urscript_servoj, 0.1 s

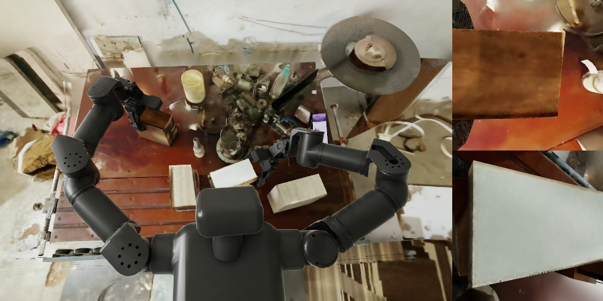R joints 81 -119 -58 -120 -40 10 44, 304 -89 72, -22 59 -78, 94 35 0, 75. L joints -97 47 -102 -63 11 -9 -82, 554 326 135, -4 -11 -99, -92 40 0, 82. Camera -10 -4 1156, 38 0 -93, -4 -100 -1
servoj([1.4103, -2.0721, -1.0090, -2.0998, -0.7043, 0.1751, 0.7632]) # right
rq_move(53) # right
servoj([-1.6859, 0.8288, -1.7832, -1.1022, 0.1996, -0.1531, -1.4231]) # left
rq_move(34) # left

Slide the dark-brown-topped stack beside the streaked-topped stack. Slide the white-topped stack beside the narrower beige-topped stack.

servoj([1.4054, -2.0382, -1.0011, -2.0784, -0.6842, 0.1441, 0.7958]) # right
rq_move(119) # right
servoj([-1.6881, 0.8448, -1.7843, -1.1245, 0.1935, -0.1704, -1.4243]) # left
rq_move(109) # left
